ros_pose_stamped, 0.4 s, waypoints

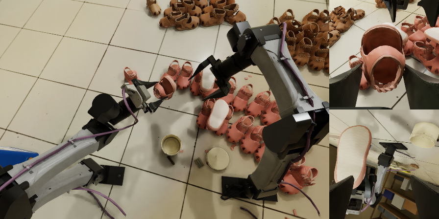R 333 -75 213, -17 63 -75, -67 -63 -38, 86. L 309 64 220, 61 -79 2, -77 -60 -22, 61. Camera 58 3 722, 34 7 -94, 9 -100 -4
right_pose: {position: {x: 0.3328, y: -0.0755, z: 0.2134}, orientation: {x: -0.881, y: 0.316, z: 0.200, w: 0.288}}
right_gripper: {position: 0.0863}
left_pose: {position: {x: 0.3090, y: 0.0641, z: 0.2204}, orientation: {x: 0.592, y: -0.376, z: 0.670, w: 0.243}}
left_gripper: {position: 0.0609}

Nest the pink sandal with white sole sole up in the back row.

right_pose: {position: {x: 0.3512, y: -0.0384, z: 0.2404}, orientation: {x: -0.780, y: 0.353, z: 0.340, w: 0.388}}
right_gripper: {position: 0.0866}
left_pose: {position: {x: 0.3019, y: 0.0425, z: 0.2320}, orientation: {x: 0.478, y: -0.441, z: 0.707, w: 0.279}}
left_gripper: {position: 0.0203}
